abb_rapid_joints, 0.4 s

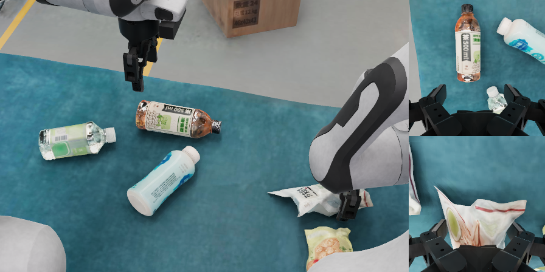R joints -18 17 14 -154 -23 169 61, 397 -248 16, -1 0 -100, -100 -1 1, 85. L joints 7 6 -15 -131 2 136 38, 520 176 182, 0 0 -100, -100 5 0, 85. Camera -179 -65 829, 65 11 -76, 17 -99 0
T_ROB_R: MoveAbsJ [-18.1,17.1,13.6,-153.7,-22.7,169.4,61.3], vmax, fine, tool0;
T_ROB_R: g_MoveTo 84.9;
T_ROB_L: MoveAbsJ [7.1,5.8,-15.2,-130.9,2.2,136.4,38.4], vmax, fine, tool0;
T_ROB_L: g_MoveTo 84.8;

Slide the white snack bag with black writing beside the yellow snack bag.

T_ROB_R: MoveAbsJ [-21.7,9.3,21.6,-156.0,-13.1,164.0,56.4], vmax, fine, tool0;
T_ROB_R: g_MoveTo 85.0;
